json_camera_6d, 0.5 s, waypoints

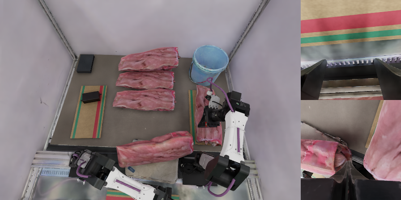R 252 125 828, -46 18 87, 89 12 45, 0. L 30 448 824, -1 47 88, -99 -13 6, 89. Camera 968, 0 -47 -88
{"right": {"position": [0.252, 0.125, 0.828], "rotation": [0.025, -0.977, 0.211, 0.886, 0.119, 0.447], "gripper": 0.000}, "left": {"position": [0.030, 0.448, 0.824], "rotation": [-0.145, 0.875, -0.462, -0.989, -0.131, 0.063], "gripper": 0.089}}

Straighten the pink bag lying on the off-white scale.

{"right": {"position": [0.252, 0.125, 0.828], "rotation": [0.025, -0.977, 0.210, 0.886, 0.119, 0.449], "gripper": 0.000}, "left": {"position": [0.025, 0.411, 0.841], "rotation": [-0.117, 0.918, -0.379, -0.993, -0.120, 0.016], "gripper": 0.088}}
